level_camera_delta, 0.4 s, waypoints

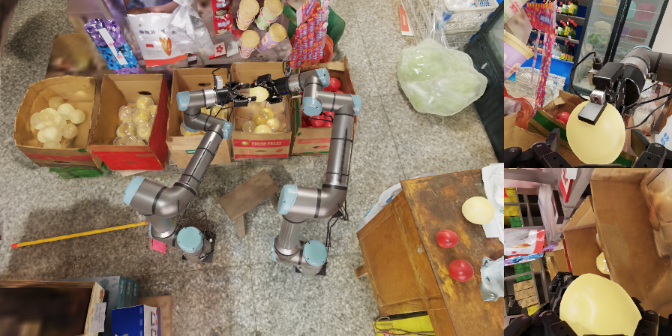R 15 1204 913, -87 48 12, 44 86 -24, 77. L 3 1190 908, 94 18 28, 32 -25 -91, 87. Camera 1596, 0 91 42, 100 0 0

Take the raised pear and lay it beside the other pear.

R640524468499517443468 L353449466496467516501
